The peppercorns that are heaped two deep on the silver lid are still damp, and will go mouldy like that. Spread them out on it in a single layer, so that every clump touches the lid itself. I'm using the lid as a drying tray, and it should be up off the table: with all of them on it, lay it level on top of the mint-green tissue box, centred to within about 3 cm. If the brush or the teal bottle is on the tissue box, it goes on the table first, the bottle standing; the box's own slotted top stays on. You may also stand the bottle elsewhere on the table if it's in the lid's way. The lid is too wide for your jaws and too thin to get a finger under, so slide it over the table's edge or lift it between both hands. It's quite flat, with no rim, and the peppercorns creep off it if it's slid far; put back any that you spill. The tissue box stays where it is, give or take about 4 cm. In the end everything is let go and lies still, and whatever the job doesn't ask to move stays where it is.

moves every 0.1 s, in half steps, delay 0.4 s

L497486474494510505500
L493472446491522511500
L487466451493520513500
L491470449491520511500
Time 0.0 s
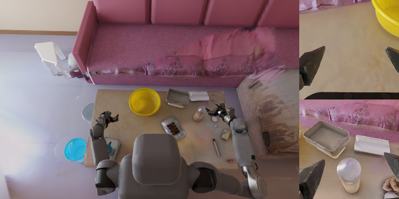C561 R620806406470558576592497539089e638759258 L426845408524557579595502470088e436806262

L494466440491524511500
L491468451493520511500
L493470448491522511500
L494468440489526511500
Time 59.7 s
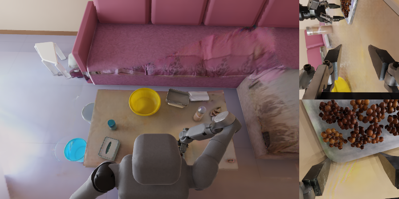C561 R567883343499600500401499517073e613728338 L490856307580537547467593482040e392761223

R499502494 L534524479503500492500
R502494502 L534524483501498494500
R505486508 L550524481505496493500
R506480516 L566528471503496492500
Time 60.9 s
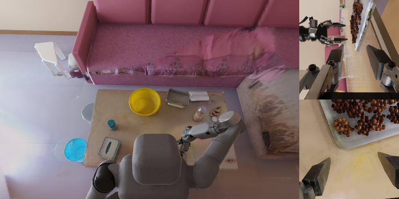C561 R571875344499600499401500517073e617721335 L520869294582516554486599491035e418782219

R520466522 L539526484
R520472516 L520524494502500498500
R519474512 L512522501
R517476514 L510522501e509520527
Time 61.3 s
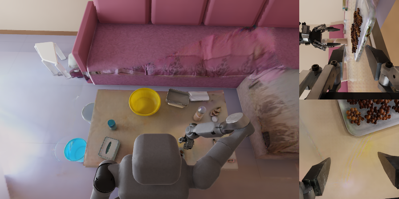C561 R577868347500600499401500517073e623715330 L530873291581511557491599494031e427788221

R513480513 L510516499500500498500e503518526
R511484511 L510512497
R509486507 L506514499
R509488507 L506510501502500500500
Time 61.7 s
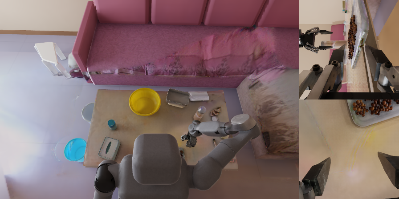C561 R581862349499600499401500517073e626711326 L534877290581509558493600495030e433792224

R509488507 L506510501
R511488507 L506510499502500498500
R507490505 L504506500e498510520
R502494504 L502506500e492506517
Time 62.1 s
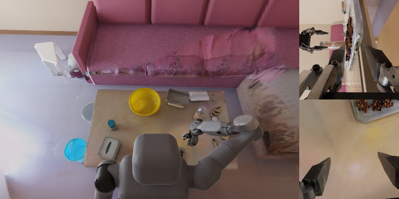C561 R583859351499600499401500517073e627708324 L536879290581508558494600495030e435794227

Re505504493 L502502496
Re505506493
L496502500
hold
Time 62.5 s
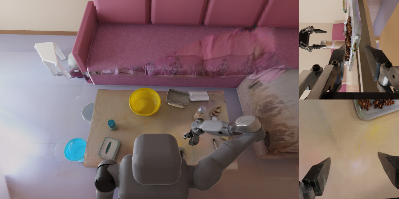C561 R584857352500600500401500517073e628707322 L537881291581506558495600496030e436796230

hold
hold
hold
hold
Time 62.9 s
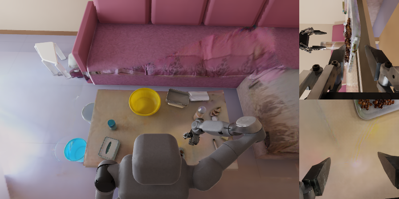C561 R585857352500600500401500517073e629707321 L537881290581507558495600496030e436796231

hold
L517502508502494498500
L534502517505488493500
L544502518505486491495
L538510516503486494495
L521512510502492498493e531514527
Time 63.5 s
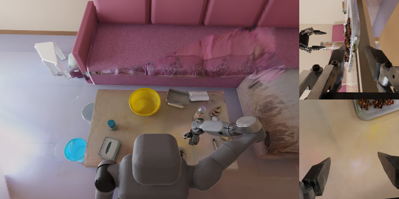C561 R584857352500600500401500517073e629708321 L537881291581506559495600496030e437797231

L511510505500498502495e500510522
L506504497500504502490
L504500496500502500490
L502498500500500498490
